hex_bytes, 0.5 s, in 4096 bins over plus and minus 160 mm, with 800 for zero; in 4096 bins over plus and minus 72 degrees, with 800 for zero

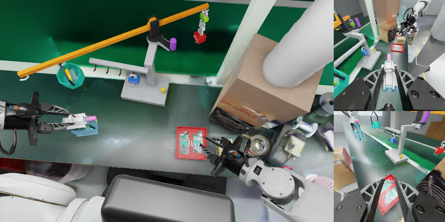R 127 750 107, -65 53 54, 64 0 77, 30. L -287 641 160, 79 61 11, 14 0 -99, 27. Camera 907, 0 96 28, 100 0 0

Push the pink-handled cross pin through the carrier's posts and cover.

800800800800800800A335404592CE9247F971CFFF
